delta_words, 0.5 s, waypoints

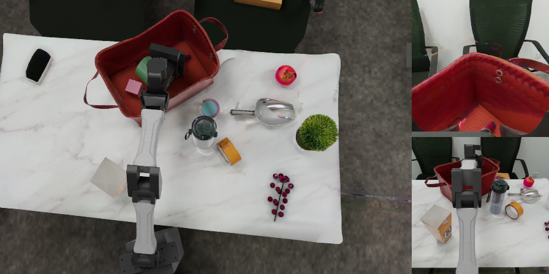R -109 1395 520, 25 38 89, 96 -1 -27, 59. Camera 1534, 0 99 17, 100 0 0

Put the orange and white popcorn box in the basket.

R left 12 up 18 near 34 tipnear 1 ccw 2 open 15
